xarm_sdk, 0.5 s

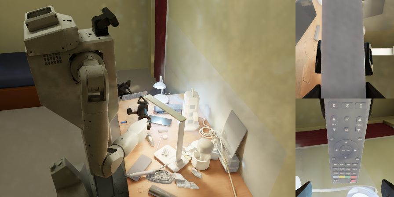R 351 134 144, 23 95 20, 0 -20 98, 71. L 296 205 160, 53 -83 -18, 0 -21 98, 45. Camera -140 -1201 1141, 31 77 -56, 93 -37 0
right.set_servo_cartesian([351.3, 134.4, 144.4, 78.7, -2.9, 166.7])
right.set_gripper_position(674)
left.set_servo_cartesian([296.2, 204.9, 160.0, 100.3, -6.3, 31.2])
left.set_gripper_position(423)

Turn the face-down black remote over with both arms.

right.set_servo_cartesian([359.4, 164.0, 148.3, 78.7, -3.0, 166.4])
right.set_gripper_position(673)
left.set_servo_cartesian([298.0, 208.8, 159.9, 100.6, -6.5, 31.3])
left.set_gripper_position(280)
